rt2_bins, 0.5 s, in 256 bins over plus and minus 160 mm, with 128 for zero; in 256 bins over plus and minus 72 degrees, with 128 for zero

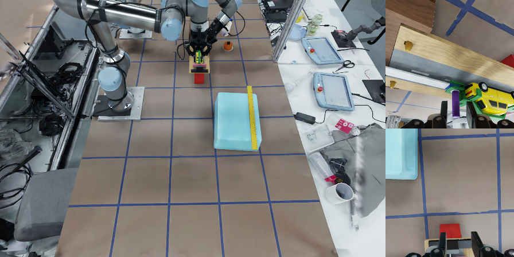R 463 -277 258, -1 -4 -100, -100 2 0, 33. L 500 -9 143, -63 -34 -70, 47 -88 0, 26. Camera 434 -1117 997, 0 49 -87, 100 -1 -1

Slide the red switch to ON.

0 128 128 128 128 128 128 161 136 132 138 128 128 128 180
